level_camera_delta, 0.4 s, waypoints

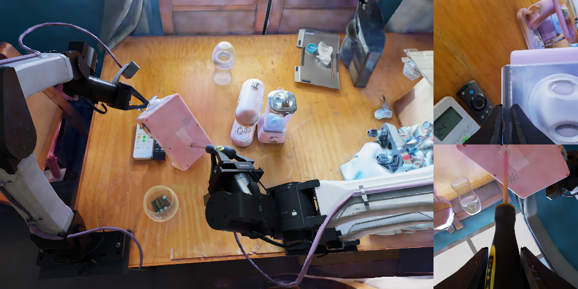R 26 494 236, -35 32 88, -87 -45 -19, 27. L -186 586 433, 80 59 11, 55 -65 -52, 7. Camera 716, 3 89 46, 100 -4 0

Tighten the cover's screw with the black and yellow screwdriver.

R499508500499499498473 L500500500500500500493
